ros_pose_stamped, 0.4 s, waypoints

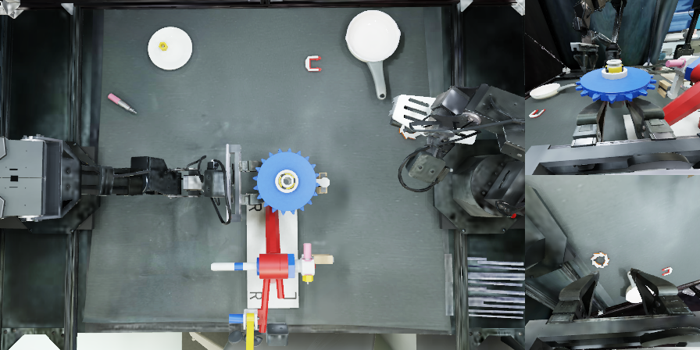R 124 -292 101, 5 7 -100, 32 95 8, 60. L 7 -35 105, 0 -100 1, -100 0 0, 28. Camera -21 -3 832, 6 1 -100, 0 -100 -1
right_pose: {position: {x: 0.1236, y: -0.2918, z: 0.1009}, orientation: {x: 0.161, y: 0.986, z: 0.039, w: 0.017}}
right_gripper: {position: 0.0603}
left_pose: {position: {x: 0.0066, y: -0.0349, z: 0.1050}, orientation: {x: 0.499, y: -0.498, z: 0.501, w: 0.502}}
left_gripper: {position: 0.0282}

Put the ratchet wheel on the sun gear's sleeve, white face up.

right_pose: {position: {x: 0.1413, y: -0.3331, z: 0.0627}, orientation: {x: 0.225, y: 0.974, z: 0.002, w: 0.002}}
right_gripper: {position: 0.0616}
left_gripper: {position: 0.0000}
